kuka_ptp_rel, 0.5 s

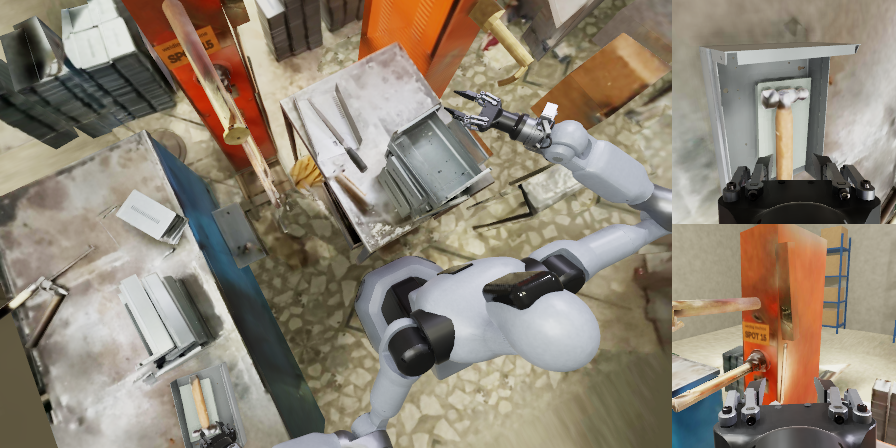R joints -101 -2 88 125 102 -23 -1, 518 -184 422, 81 56 -17, 56 -83 0, 56. L joints 109 -57 -129 -88 -151 -9 -82, -13 847 121, 34 50 -80, 8 83 55, 45. Camera 215 306 1267, 16 -7 -99, -43 -90 0

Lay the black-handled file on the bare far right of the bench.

R: GRIP(56.2)
L: PTP_REL {A1 0.76, A2 -4.42, A3 2.41, A4 -11.08, A5 -3.33, A6 -1.95, A7 1.67}
L: GRIP(45.6)
